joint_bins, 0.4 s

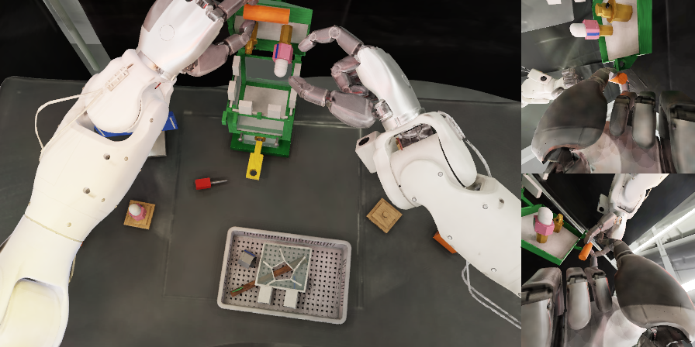R joints 78 -48 12 94 -56 -22 -5, 574 -40 378, 31 92 -26, -95 27 -17, 37, tips -50 -70 199, -47 -117 199, -25 -77 96, -5 -80 91, 13 -87 82. L joints 68 -25 37 62 -120 -25 18, 659 31 377, 60 -70 -39, 49 -6 87, 17, tips -42 82 193, -43 109 194, -25 77 98, -4 79 93, 14 85 83. Camera 237 13 950, 30 0 -95, 1 -100 0

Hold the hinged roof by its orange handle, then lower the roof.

129 128 128 128 124 130 127 103 128 128 128 128 128 128 128 128 128 128 128 128 128 128 128 128 128 128 128 128 128 128 0 128 128 128 128 128 128 128 128 128 128 128 128 128 128 128
